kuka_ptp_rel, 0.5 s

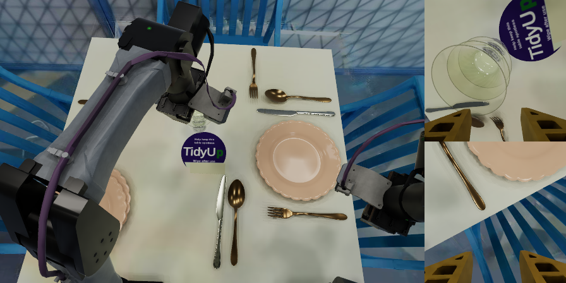R joints -17 65 57 -72 0 -79, 191 -289 161, 16 -5 -98, 87 -46 17, 34. L joints -20 113 107 -72 0 90, 394 83 179, 19 -8 -98, -92 33 -21, 35. Camera 93 25 698, 38 1 -92, 2 -100 0

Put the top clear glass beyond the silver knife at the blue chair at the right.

L: PTP_REL {A1 -0.40, A2 -1.33, A3 -6.89, A4 7.59, A5 -0.09, A6 -0.14}
L: GRIP(30.6)
